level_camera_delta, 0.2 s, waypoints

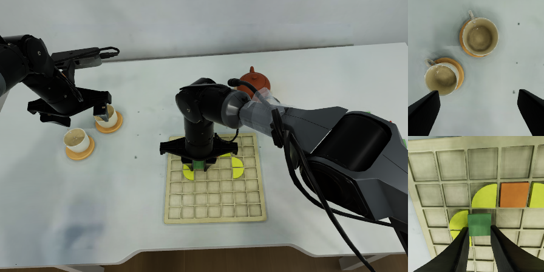R -55 606 305, -9 99 -7, 100 10 1, 24. L -301 510 383, 1 98 17, 100 -3 8, 83. Camera 630, -6 84 53, 100 7 0

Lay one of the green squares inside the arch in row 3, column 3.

R504504503502500498489 L500500500500500500501
